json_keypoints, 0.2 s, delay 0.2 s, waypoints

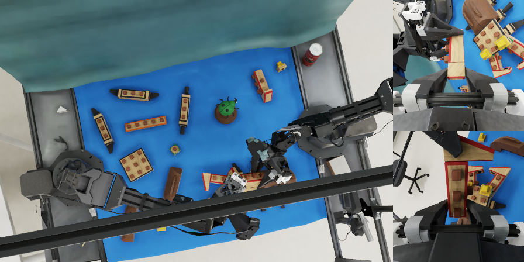R -140 -160 216, -54 52 -66, 84 31 -44, 31. L -143 -81 278, 42 -55 -72, -52 51 -69, 31. Camera -193 47 1399, 20 -3 -98, -18 -98 0
{"right": {"points": [-75.2, -222.0, 295.8, -161.3, -167.6, 227.3, -118.1, -151.6, 204.9]}, "left": {"points": [-193.3, -14.9, 364.3, -155.6, -68.3, 260.5, -129.5, -93.9, 295.6]}}

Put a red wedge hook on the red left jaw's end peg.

{"right": {"points": [-77.0, -221.8, 291.5, -150.9, -164.1, 215.9, -134.1, -157.8, 206.9]}, "left": {"points": [-193.5, -12.1, 370.9, -162.0, -60.2, 259.1, -122.8, -97.3, 311.2]}}
